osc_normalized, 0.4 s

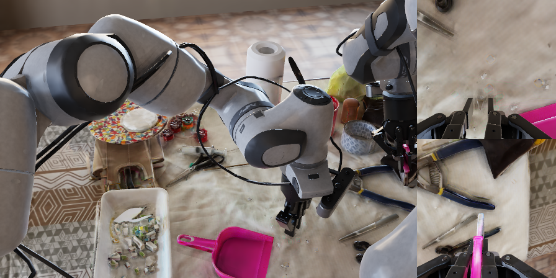R 401 -475 135, -31 -12 -94, -22 -96 19, 11. L 369 -229 19, 0 -1 -100, -71 70 -1, 24. Camera -349 82 887, 76 -13 -63, -17 -99 0

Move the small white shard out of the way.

[0.000, 0.000, 0.000, 0.000, 0.000, 0.000, 0.99, -0.002, 0.000, 0.001, 0.000, 0.000, 0.000, 0.45]
